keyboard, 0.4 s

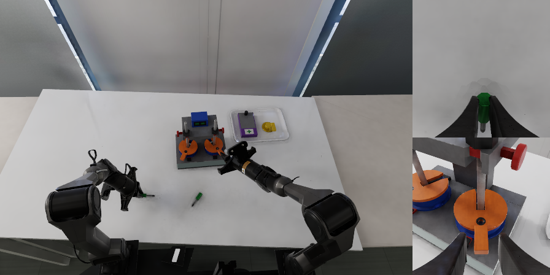R 88 832 472, -50 51 71, 82 0 57, 30. L -252 930 339, 34 94 -1, 5 0 100, 13. Camera 960, 1 84 55, 100 -1 0

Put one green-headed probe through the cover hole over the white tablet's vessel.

L> x13
